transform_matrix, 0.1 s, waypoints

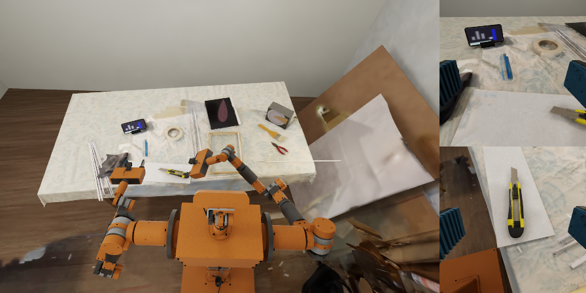R 441 188 155, 16 68 -72, 97 -24 0, 88. L 445 497 186, 92 2 -39, 3 -100 2, 88. Camera -180 4 1348, 54 1 -84, 3 -100 1
right matrix: 0.174 0.971 0.163 0.441 0.698 -0.239 0.675 0.188 0.695 -0.004 -0.719 0.155; gripper: 0.088
left matrix: 0.394 0.032 0.919 0.445 0.029 -0.999 0.022 0.497 0.919 0.018 -0.395 0.186; gripper: 0.088

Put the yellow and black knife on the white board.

right matrix: 0.168 0.973 0.158 0.441 0.698 -0.231 0.678 0.185 0.696 -0.003 -0.718 0.159
left matrix: 0.394 0.029 0.919 0.444 0.030 -0.999 0.019 0.497 0.919 0.020 -0.395 0.182
